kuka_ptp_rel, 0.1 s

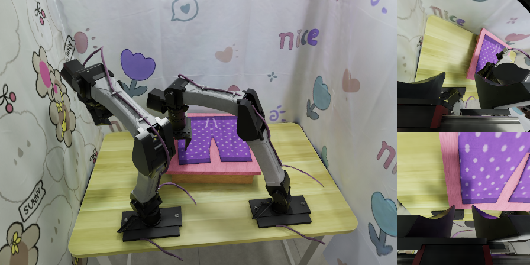R joints 60 119 118 -83 11 62, 203 118 155, 21 -2 -98, -6 -100 1, 45. L joints 44 71 92 -82 36 18, 219 313 303, 68 -16 -71, 15 -93 35, 79. Camera -524 125 841, 76 -8 -65, -11 -99 0

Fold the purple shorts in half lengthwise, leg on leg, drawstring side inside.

R: PTP_REL {A1 -0.10, A2 0.05, A3 -0.04, A4 -0.01, A5 -0.19, A6 -0.18}
R: GRIP(45.6)
L: PTP_REL {A1 -0.02, A2 -0.09, A3 -0.06, A4 0.15, A5 0.07, A6 -0.13}
L: GRIP(80.4)
